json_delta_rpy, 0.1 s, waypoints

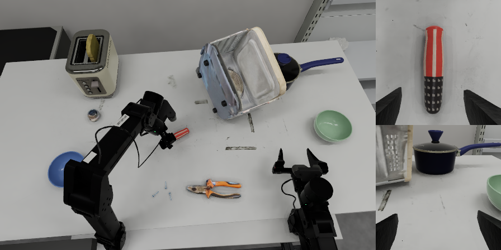R 236 -330 78, 98 -13 -17, -12 -99 5, 88. L 349 116 66, 16 -35 -92, -90 -44 1, 63. Camera -41 53 857, 47 -2 -88, -7 -100 -2

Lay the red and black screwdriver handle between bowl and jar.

{"left": {"position": {"x": 9.1, "y": -10.2, "z": -20.2}, "rotation": {"roll": 0.2, "pitch": 0.0, "yaw": 0.1}, "grip": 0.71}}
